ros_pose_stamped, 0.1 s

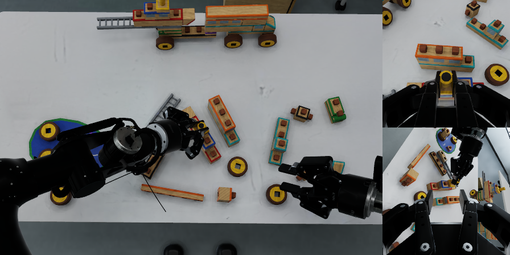R 269 -172 218, 32 81 -49, 69 16 70, 46. L 410 -4 99, 35 -63 -70, -87 -50 1, 18. Camera 166 21 1005, 26 0 -97, -1 -100 0
right_pose: {position: {x: 0.2695, y: -0.1724, z: 0.2179}, orientation: {x: -0.414, y: -0.759, z: -0.499, w: 0.063}}
right_gripper: {position: 0.0463}
left_pose: {position: {x: 0.4100, y: -0.0043, z: 0.0989}, orientation: {x: 0.798, y: -0.459, z: 0.334, w: 0.200}}
left_gripper: {position: 0.0179}

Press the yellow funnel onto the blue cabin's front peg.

right_pose: {position: {x: 0.2708, y: -0.1803, z: 0.2040}, orientation: {x: -0.424, y: -0.791, z: -0.439, w: 0.035}}
right_gripper: {position: 0.0462}
left_pose: {position: {x: 0.4066, y: -0.0017, z: 0.0940}, orientation: {x: 0.802, y: -0.462, z: 0.326, w: 0.194}}
left_gripper: {position: 0.0335}
